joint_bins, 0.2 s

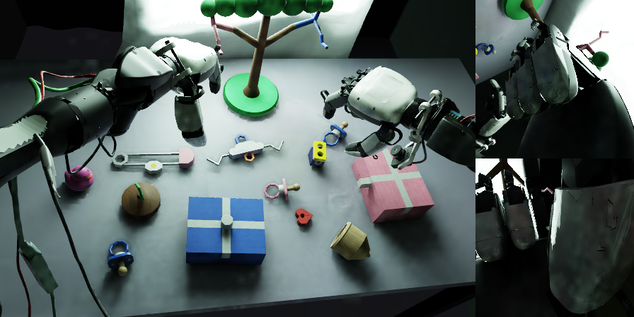R joints -31 -51 45 23 28 -93, 427 -83 137, 15 37 -92, -83 -46 -32, 56, tips 13 111 79, 12 30 85, 21 74 13, 40 72 5, 56 71 -7. L joints 23 -42 53 -76 -5 125, 444 170 166, -12 -57 -81, 96 -29 6, 95, tips 19 -129 80, 21 -9 84, 20 -73 15, 36 -72 4, 53 -71 -8. Camera -5 209 702, 54 -14 -83, -9 -99 11

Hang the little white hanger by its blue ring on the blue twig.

140 103 137 210 124 51 90 129 121 127 129 135 127 128 128 128 128 128 128 128 128 128 140 143 107 203 116 50 255 128 128 128 128 128 128 128 128 128 128 128 128 128 128 128
